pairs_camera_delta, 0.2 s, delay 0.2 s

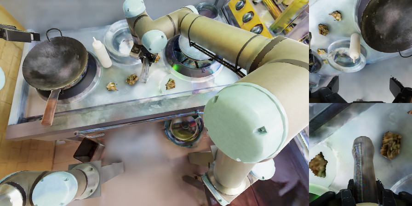R -43 -226 760, 8 33 94, -91 -35 20, 41. L -420 -230 455, 23 -33 92, -94 -32 12, 88. Camera 774, 0 -35 -94

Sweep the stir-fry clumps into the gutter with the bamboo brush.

R: position x=-11 y=+4 z=-19 rotation rx=+10.0 ry=+4.0 rz=-0.3 grip=-40 | L: position x=+0 y=+0 z=+0
